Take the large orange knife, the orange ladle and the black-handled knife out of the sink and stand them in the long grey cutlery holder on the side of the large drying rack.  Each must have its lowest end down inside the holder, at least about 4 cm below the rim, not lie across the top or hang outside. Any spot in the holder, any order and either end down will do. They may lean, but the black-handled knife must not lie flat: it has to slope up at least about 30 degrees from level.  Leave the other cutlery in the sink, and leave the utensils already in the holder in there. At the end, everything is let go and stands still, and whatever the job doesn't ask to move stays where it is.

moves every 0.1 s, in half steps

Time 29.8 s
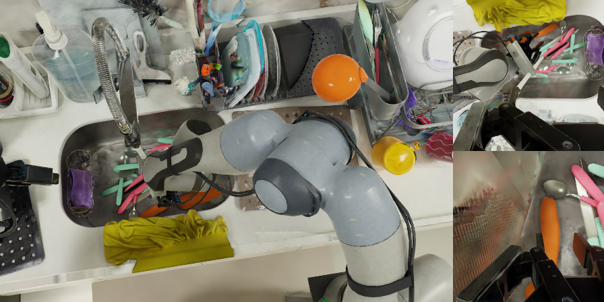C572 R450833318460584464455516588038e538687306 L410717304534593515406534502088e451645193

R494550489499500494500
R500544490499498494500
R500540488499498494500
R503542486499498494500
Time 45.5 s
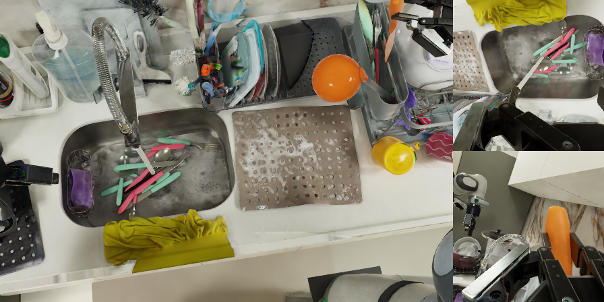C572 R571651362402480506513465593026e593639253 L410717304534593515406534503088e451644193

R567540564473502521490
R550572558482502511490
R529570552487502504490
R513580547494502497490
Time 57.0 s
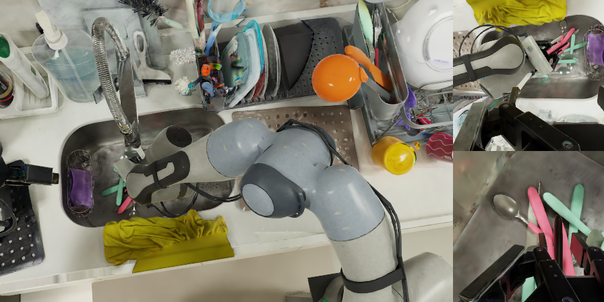C572 R431835329452586482439482577033e532698307 L410717304534593515406534502088e451644193

R504496501
R504498499
R504498499
R505500497
R505500497
R503500496
R503500496
R503500496
R503500496
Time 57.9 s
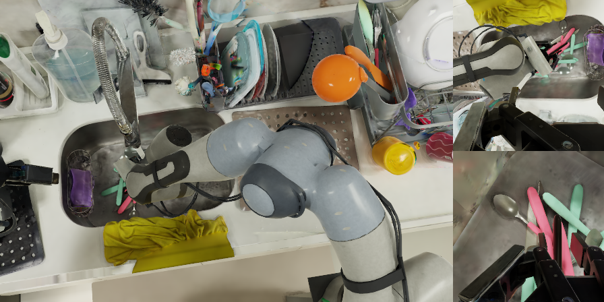C572 R431834329452586482439482577033e532698307 L410717304534593515406534502088e451644193

hold
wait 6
R496504501
R490508500
R486512499
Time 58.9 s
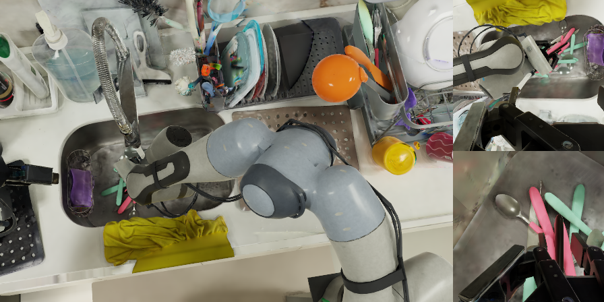C572 R431835328453586482439483577033e532697306 L410717304534593515406534502088e451644193

R482516499
R478518500
R473520503
R472520507
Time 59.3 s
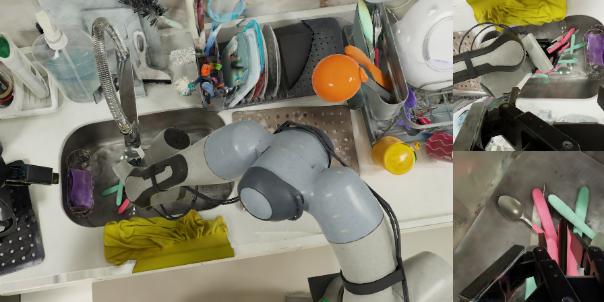C572 R431835327454587482438483576033e531697305 L410717304534593515406534502088e451644193

R472524509
R472528507
R470534507
R470536507
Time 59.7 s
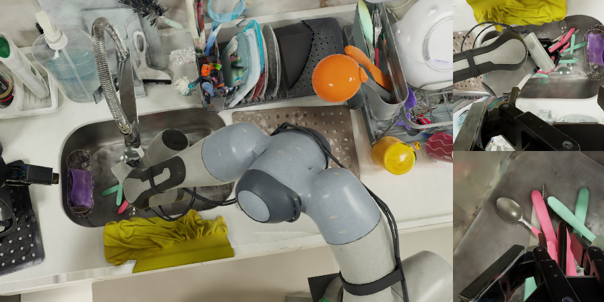C572 R430836327454587482437482576033e530698305 L410717304534593515406534502088e451644193

R470536507
R470536507
R470534507
R472532507
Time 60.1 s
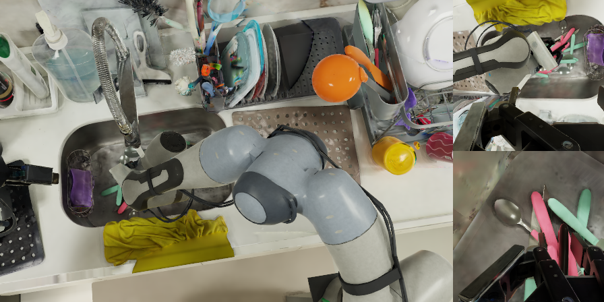C572 R428839326454587482438482576033e529701304 L410717304534593515406534502088e451644193

R474530507
R476530508
R478528508
R478526508
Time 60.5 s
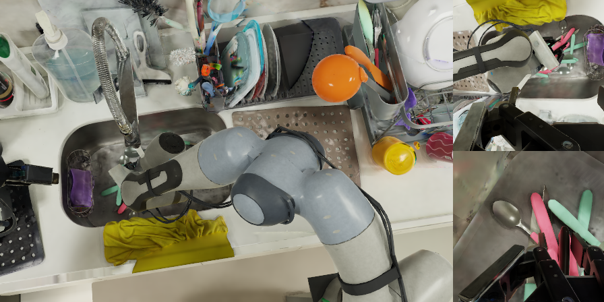C572 R427840326453587482438482576033e528702304 L410717304534593515406534502088e451644193

R478526508
R480524508
R480522508
R482522509
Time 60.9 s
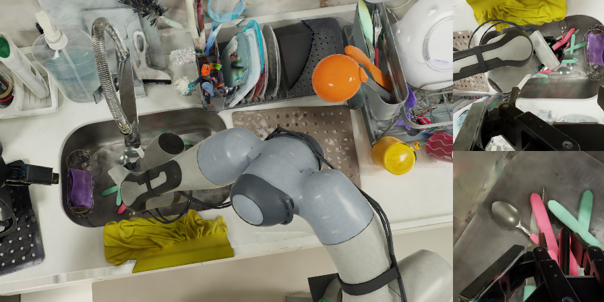C572 R427840326453587482438482576033e527703304 L410717304534593515406534502088e451644193

R482520509
R482520509
R484518509
R486514508
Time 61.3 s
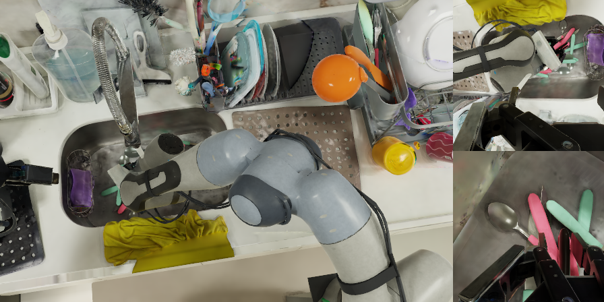C572 R426843326453586482439483577033e527706304 L410717304534593515406534502088e451644193

R491506506
R495500505
R498494502
R500492498
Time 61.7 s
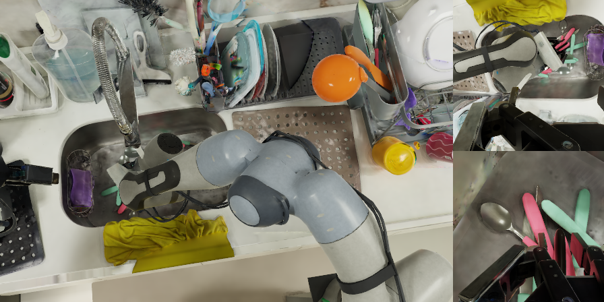C572 R424844327452586482440482578033e527708304 L410717304534593515406534502088e451644193

R503494496
R505496497
R505496497
R505496497
R505496497
R505496497
R505496497
R505496497
R505496497
R505496497
R505496497
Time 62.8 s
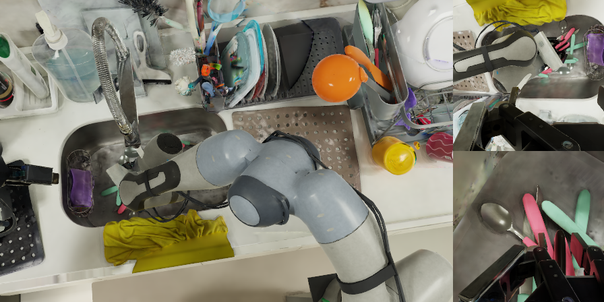C572 R424844327452586482439482577033e527708304 L410717304534593515406534502088e451644193

R504496499
R504496501
R502496500
hold
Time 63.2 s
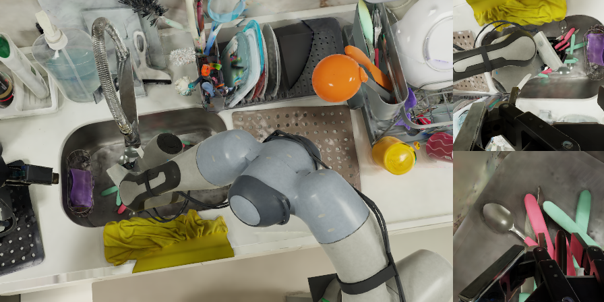C572 R425843327453586482439483577033e527707304 L410717304534593515406534502088e451644193

hold
hold
hold
hold
R500502502500500500467
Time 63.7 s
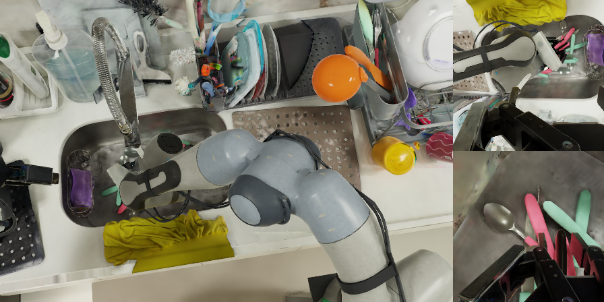C572 R425843327452586482439483577033e527707304 L410717304534593515406534502088e451644193

R500502502500500500466
R500502502500500500468
R500502500500500500484
R500502500500500500491
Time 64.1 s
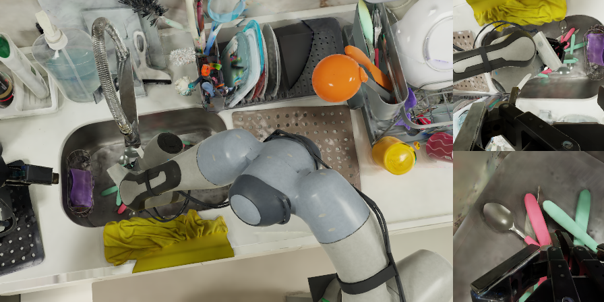C572 R425843327452586482439483577009e527707304 L410717304534593515406534502088e451644193

R498502500500500500491
R498502500500500500491
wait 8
R489490496499502504491
R479478492496504509491
R468466488495508515491
R463458489494510519491
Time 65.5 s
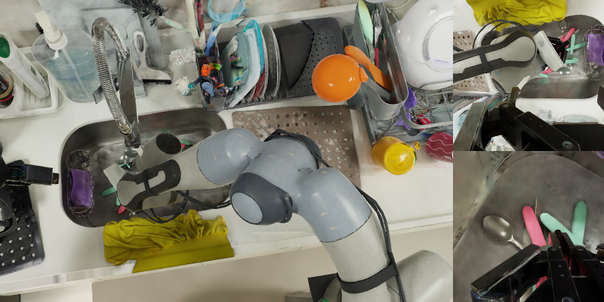C572 R422841325450585481440482578009e527706305 L410717304534593515406534502088e451644193

R465456491494512521491
R467458490494512523491
R467460490495510524491
R467462490495510524491
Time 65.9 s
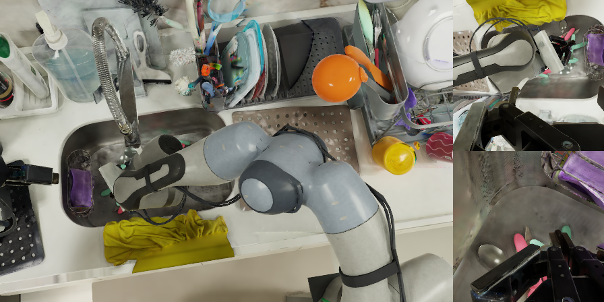C572 R415832322440577480446479582009e532707309 L410717304534593515406534502088e451644193

R467462490496512522491
R469460490496512522491
R491462496504512513491
R515466505511510506491
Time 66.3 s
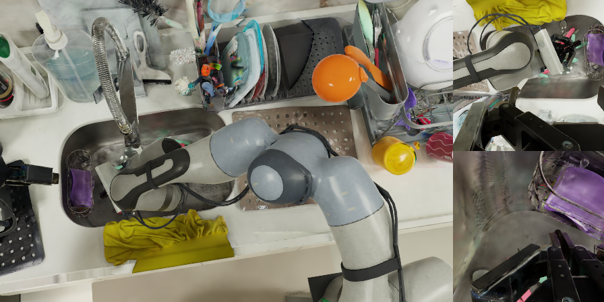C572 R410825321432571482452476584009e535708312 L410717304534593515406534502088e451644193

R544474515519508496491
R564478516525508488491
R585472522532506482491
R605468528537506477491
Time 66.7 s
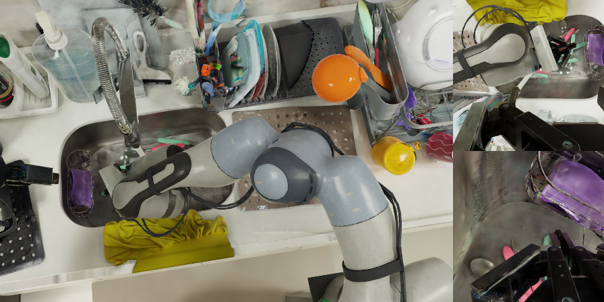C572 R414823323433573491455469584009e536705312 L410717304534593515406534502088e451644193

R593472524532504480491
R595466524533504478491
R597460525533506478491
R605456528535506478491
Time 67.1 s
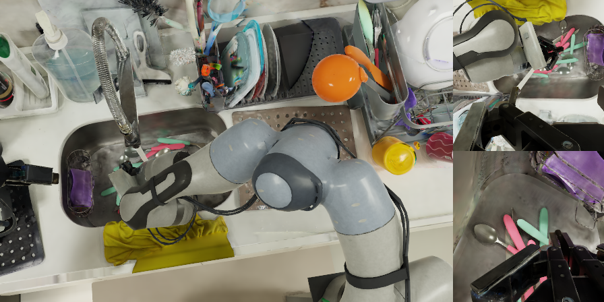C572 R426819327440580505454460579009e536692307 L410717304534593515406534502088e451644193

R616436530535506476491
R629416531535504476491
R623408528528502479491
R612402523524500482491
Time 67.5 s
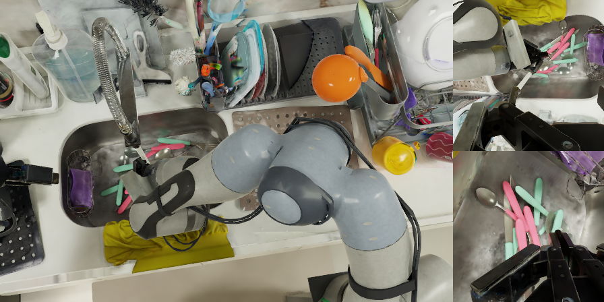C572 R438812330446582516452454575009e537681302 L410717304534593515406534502088e451644193

R582426516517500487491
R559454511510500490491
R538478505505500493491
R526492505503502494491
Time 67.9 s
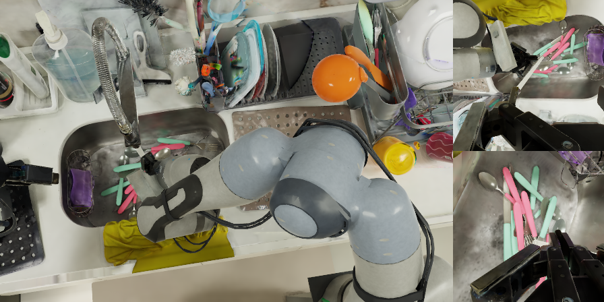C572 R446803331449583521450452572009e541670296 L410717304534593515406534502088e451644193

R519496506
R517496507
R513492507
R507492503
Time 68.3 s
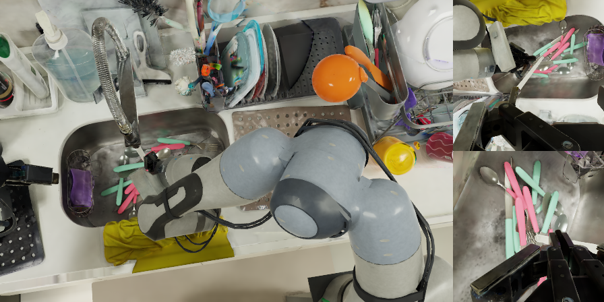C572 R448803332450584521451452573009e541670296 L410717304534593515406534502088e451644193

R504492501
R500494498
hold
hold
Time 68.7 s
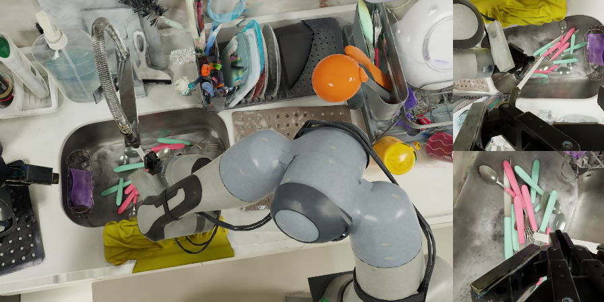C572 R449802332451584522450451572009e541668295 L410717304534593515406534502088e451644193

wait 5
R518474501
R536448501498498500491
R558408505496498497491
R576374506494498497491
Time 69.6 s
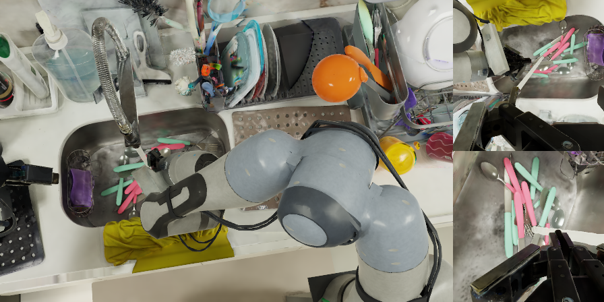C572 R452797334451585521449453572009e545663291 L410717304534593515406534502088e451644193

R582346510494496499491
R584332510494496499491
R582332510494496499491
R579338511494496499491
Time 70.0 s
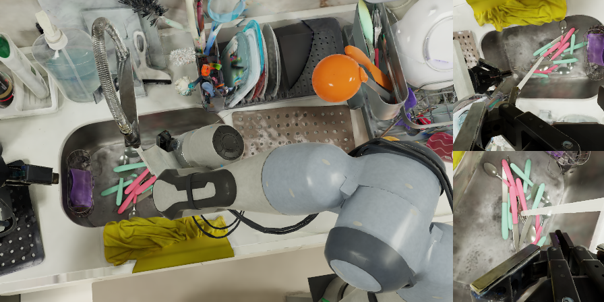C572 R462774337451585517448456573009e559647275 L410717304534593515406534502088e451644193

R573342510
R571346512496498501491
R570348516497500504491
R571350522497502506491
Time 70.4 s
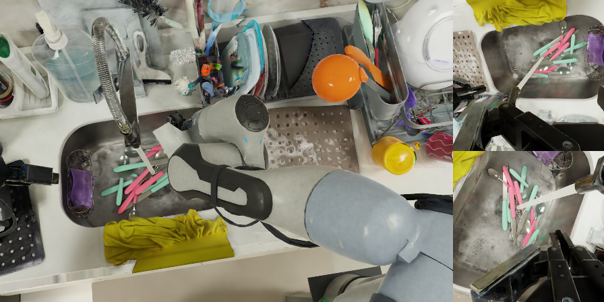C572 R471750338449585513447458574009e569639254 L410717304534593515406534502088e451644193

R572350530498502508491
R573352534500502508491
R571354542500502510491
R568354548500502512491
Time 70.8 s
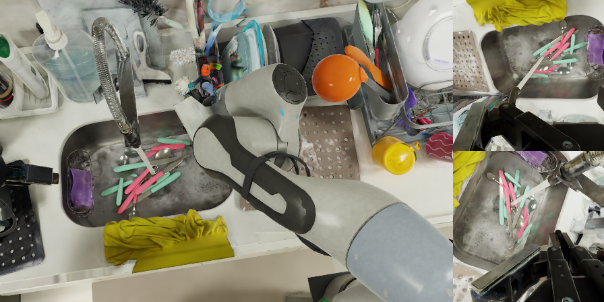C572 R482728341445583512450457575009e576638239 L410717304534593515406534502088e451644193

R569358556499502514491
R571360563499502516491
R577366568499504518491
R582370571498504522491
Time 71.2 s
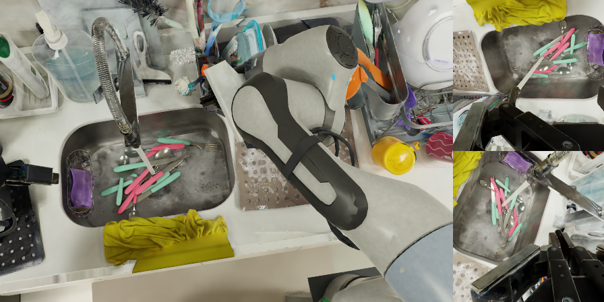C572 R493707347438578511455454577009e581639232 L410717304534593515406534502088e451644193

R590376570499506526491
R596380571498506530491
R607388569498508534491
R613394567497508536491
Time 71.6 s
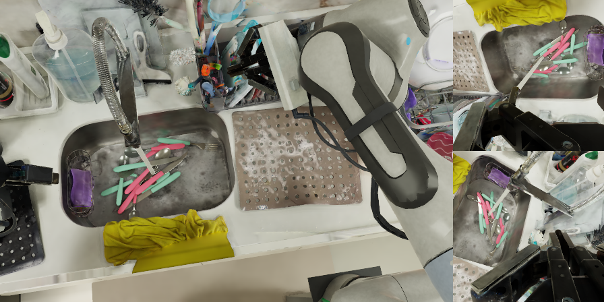C572 R505691354428568511464449578009e584639230 L410717304534593515406534502088e451644193

R624404565496510540491
R629410561496512540491
R620428556495512536491
R607444549494512531491
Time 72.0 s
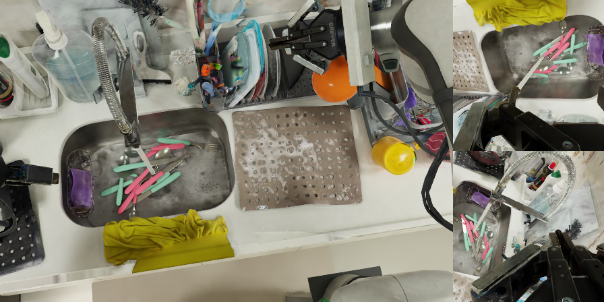C572 R525675360413548513482445581009e588639231 L410717304534593515406534502088e451644193

R595454547493512527491
R569472542494510519491
R571478542492510519491
R577480543490510520491
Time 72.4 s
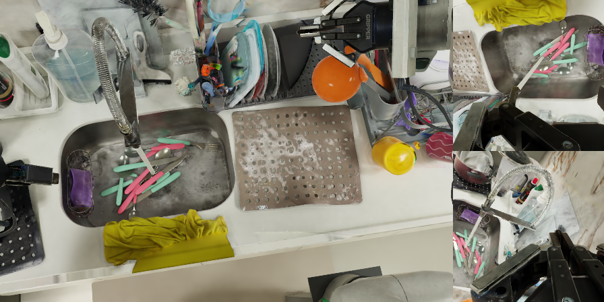C572 R534668361408537515491445583009e590640231 L410717304534593515406534502088e451644193

R591478546487512524491
R576488547489510516491
R581492546486512518491
R583494546482512521491
